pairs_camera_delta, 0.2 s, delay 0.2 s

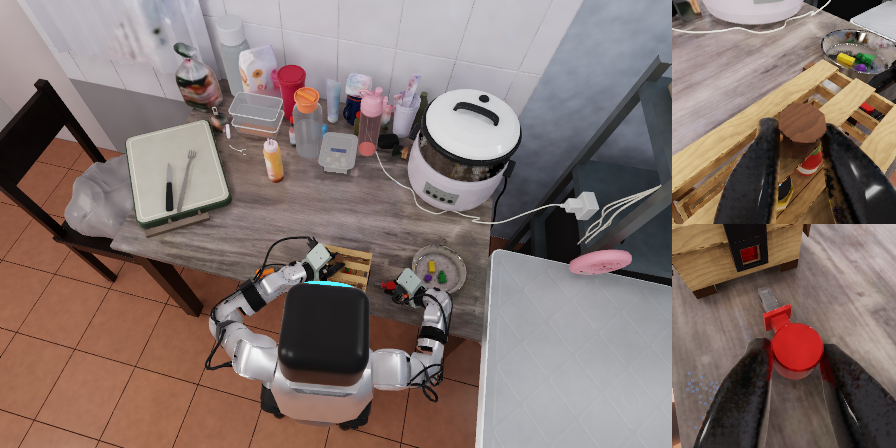R 169 190 1234, -65 -15 75, 62 -67 40, 28. L 6 104 1158, 76 -23 60, 55 72 -42, 24. Camera 1191, 2 -51 -86

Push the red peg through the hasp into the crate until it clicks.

R: rotation rx=-0.1 ry=+0.0 rz=+0.0 grip=-28 | L: position x=+0 y=+7 z=+10 rotation rx=+0.2 ry=-0.3 rz=+0.4 grip=-24
